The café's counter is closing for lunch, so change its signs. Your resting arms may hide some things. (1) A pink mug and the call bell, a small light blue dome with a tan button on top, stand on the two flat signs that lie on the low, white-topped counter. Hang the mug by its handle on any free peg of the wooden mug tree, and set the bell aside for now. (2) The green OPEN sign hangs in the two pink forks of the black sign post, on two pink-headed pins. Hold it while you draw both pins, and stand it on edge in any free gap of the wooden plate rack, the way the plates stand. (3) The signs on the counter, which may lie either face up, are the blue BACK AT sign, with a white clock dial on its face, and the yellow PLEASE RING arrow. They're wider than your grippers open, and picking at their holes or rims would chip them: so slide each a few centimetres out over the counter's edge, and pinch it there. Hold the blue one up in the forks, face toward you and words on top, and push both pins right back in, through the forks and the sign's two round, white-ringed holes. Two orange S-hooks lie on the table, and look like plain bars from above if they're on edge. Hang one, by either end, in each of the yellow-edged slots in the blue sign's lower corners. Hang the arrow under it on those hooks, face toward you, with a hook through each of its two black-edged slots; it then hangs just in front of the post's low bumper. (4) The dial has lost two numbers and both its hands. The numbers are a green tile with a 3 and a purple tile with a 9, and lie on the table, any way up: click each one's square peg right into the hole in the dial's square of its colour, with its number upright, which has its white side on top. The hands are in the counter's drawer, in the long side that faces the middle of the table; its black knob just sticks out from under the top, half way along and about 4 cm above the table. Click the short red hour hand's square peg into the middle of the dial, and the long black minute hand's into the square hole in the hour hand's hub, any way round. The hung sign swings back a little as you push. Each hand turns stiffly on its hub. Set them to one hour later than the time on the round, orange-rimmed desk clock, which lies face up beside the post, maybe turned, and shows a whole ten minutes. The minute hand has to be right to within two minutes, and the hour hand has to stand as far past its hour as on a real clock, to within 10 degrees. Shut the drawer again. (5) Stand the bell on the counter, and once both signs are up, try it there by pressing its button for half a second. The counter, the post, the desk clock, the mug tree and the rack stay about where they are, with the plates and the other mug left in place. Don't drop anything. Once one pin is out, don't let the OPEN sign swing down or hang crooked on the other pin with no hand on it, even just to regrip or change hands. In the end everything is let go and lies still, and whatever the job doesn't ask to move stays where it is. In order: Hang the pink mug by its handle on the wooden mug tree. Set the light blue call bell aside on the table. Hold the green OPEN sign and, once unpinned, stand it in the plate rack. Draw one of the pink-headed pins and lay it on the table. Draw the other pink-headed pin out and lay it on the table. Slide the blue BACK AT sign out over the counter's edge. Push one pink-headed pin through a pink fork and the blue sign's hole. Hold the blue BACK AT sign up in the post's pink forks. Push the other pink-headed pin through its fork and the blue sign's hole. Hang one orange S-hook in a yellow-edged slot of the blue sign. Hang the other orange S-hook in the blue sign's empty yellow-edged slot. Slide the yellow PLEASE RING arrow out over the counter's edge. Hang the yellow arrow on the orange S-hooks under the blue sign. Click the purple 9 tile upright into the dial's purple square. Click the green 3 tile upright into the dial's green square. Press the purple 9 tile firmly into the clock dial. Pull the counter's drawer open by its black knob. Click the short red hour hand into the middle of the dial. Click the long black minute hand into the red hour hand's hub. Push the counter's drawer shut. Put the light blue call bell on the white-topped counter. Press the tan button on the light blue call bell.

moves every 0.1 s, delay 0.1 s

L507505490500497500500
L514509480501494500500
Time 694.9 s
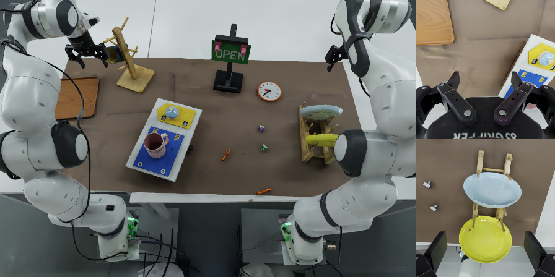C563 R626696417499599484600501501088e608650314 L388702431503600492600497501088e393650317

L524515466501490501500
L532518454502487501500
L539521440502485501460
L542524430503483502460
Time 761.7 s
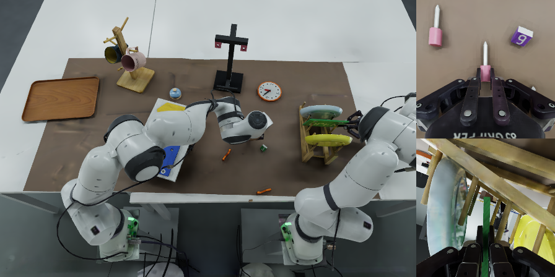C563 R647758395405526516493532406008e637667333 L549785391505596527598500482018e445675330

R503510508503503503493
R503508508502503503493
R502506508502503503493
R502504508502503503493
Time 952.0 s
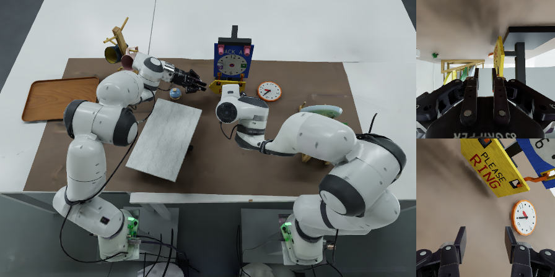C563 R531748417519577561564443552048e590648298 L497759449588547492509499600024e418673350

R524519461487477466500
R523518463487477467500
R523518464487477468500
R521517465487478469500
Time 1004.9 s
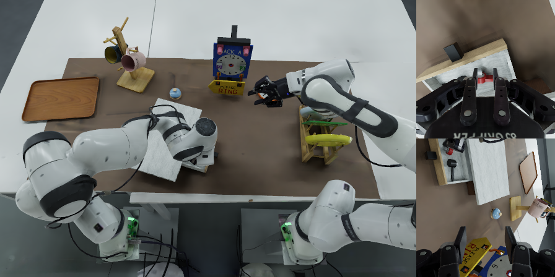C563 R542711398424564514443425534048e644657283 L492775361491599509435501424028e409648302

L502517510501500504500
L501514510502500503500
L501514509502500503500
L501514509502500502500
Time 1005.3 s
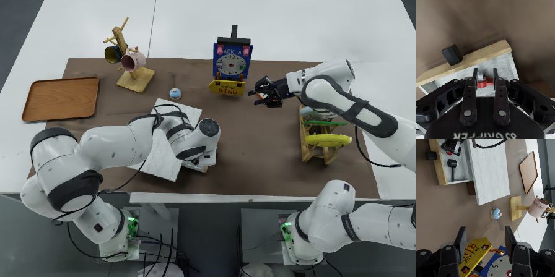C563 R542711398424564514444425534048e644657283 L492777361489599508435499424028e411649305

L502513509
L502512509
L503511510
L503510510
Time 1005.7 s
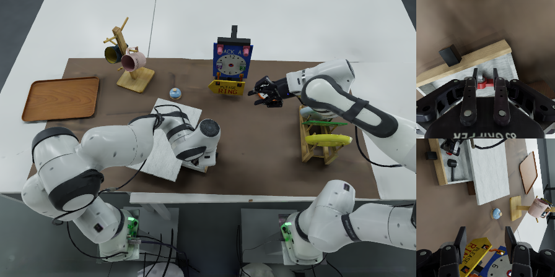C563 R542711398424563514444425534048e644657283 L491778361489599508435499424028e412649305

L503510510
L503510510
L503509508
L503507506
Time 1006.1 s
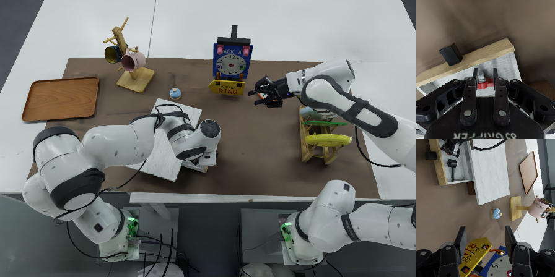C563 R542711398424564514444425534048e644657283 L491779362488599510435499424028e412650306

L503504503
L502500501
L501498500
L499497499
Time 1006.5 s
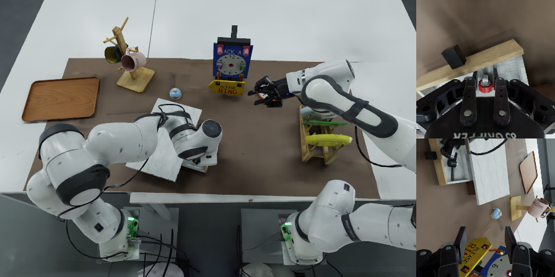C563 R542711398424564514443425534048e644657283 L493781363488599510435499424028e414650308

L498497499
L497498499
L497498499
L497498499
L497498499
L497498499
L497498499
L497498499
L497499499
L497500499
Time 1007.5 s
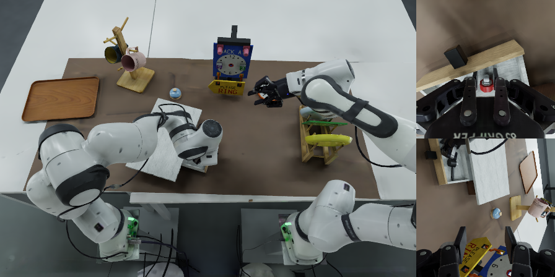C563 R542711398424564514444425534048e644657283 L493781364488599510435500424028e414650308

L497500498
L497501498
L498500499
hold
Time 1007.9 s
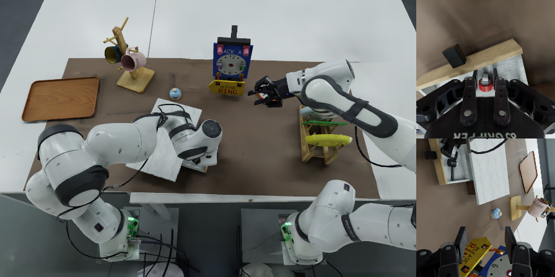C563 R542711398424564514444425534048e644657283 L492781363488599510435500424028e414650308

hold
hold
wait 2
L500500500500500500472
L500500500500500500472
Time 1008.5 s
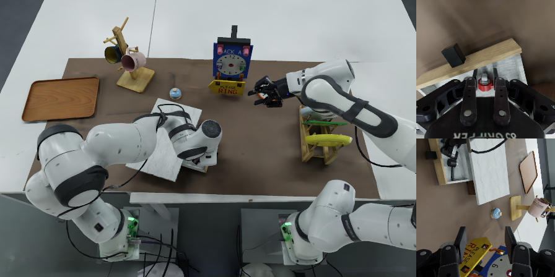C563 R542711398424564514444425534048e644657283 L492781363488599510435500424027e414650308

L500500500500500500474
L500500500500500500490
L500500500500500500491
L500500500500500500491
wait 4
R492507502 L500488500
R483515504 L500475500
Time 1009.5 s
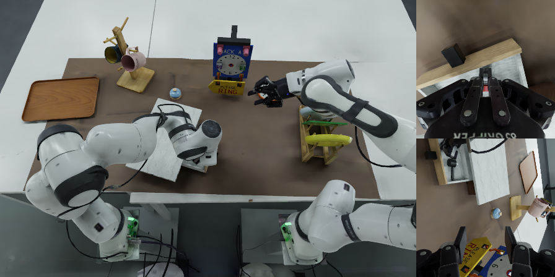C563 R542711398424564514444425534048e644657283 L492781363488599510435500424009e413650307

R474521505 L501462500
R468525507e494496533 L503452500
R465528510e491495539 L507457501498494497491
R466530513 L510466500496489496491
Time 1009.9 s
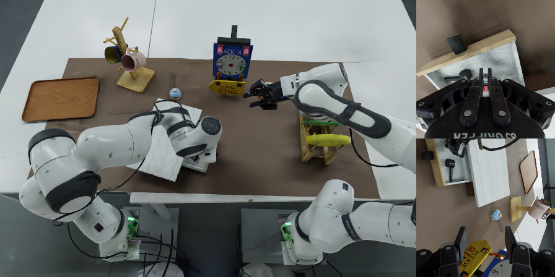C563 R536714398424563515444424533048e644656286 L490771364486598512436501423009e410649303

R476523512 L513479503494481495491
R485516511 L514487506493474494491
R493509510e496499518 L517491509492468493491
R496505510e500501515 L519492512492465493491
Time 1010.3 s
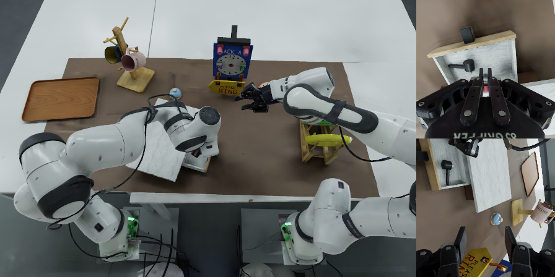C563 R530720399424563514444424534048e644656294 L491762366489599507455502411009e407648301

R497504509 L521492514491462493491
R496501507 L523493515490459493491
R497499506 L524492517488457493491
R498499505e506504510 L525492518487455494491
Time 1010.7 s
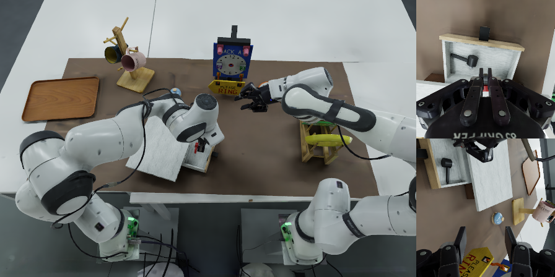C563 R530721400424563514444425534048e644657296 L494758369495600498494498400009e408648303

R499500503e507505509 L525491519487455494491
L525491520486455495491
R499499498 L526490519486455495491
R501498497 L525490519485455496491
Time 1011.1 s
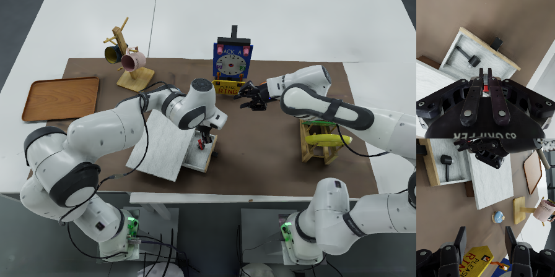C563 R529722402425564514443426534048e644657298 L497755373502599489534489407009e409649307

R502497497 L525490520484456496491
R502497497 L525489520484456497491
R501498497e510506502 L525489521483456497491
R501500497e510506503 L526489522482456497491
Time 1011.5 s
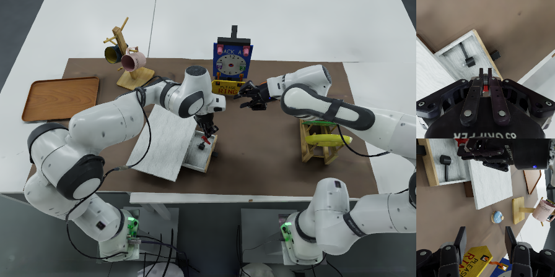C563 R529721402425564515443425534048e645658298 L501751378511597480571478433009e410650311

R500501497 L526489522481456498491
R499502497 L525489523480456498491
R499502498 L525488523478456498491
L525488524477456498491
